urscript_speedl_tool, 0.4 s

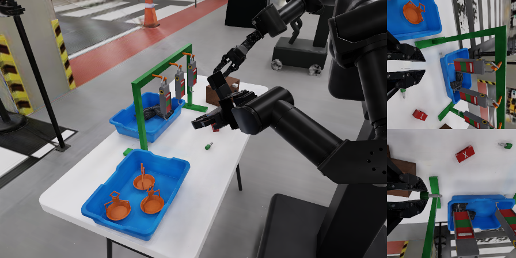R 111 521 1199, -62 78 9, -72 -61 34, 18. L 12 515 791, -56 57 60, 69 -7 72, 17. Camera 721, 0 57 83, 100 0 0

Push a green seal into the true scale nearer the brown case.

speedl(in_tool([0.013, 0.075, -0.040, -0.37, 0.00, -0.10]), a=5) # right
rq_move(247) # right
speedl(in_tool([0.043, 0.064, 0.034, -0.14, 0.14, 0.06]), a=5) # left
rq_move(246) # left
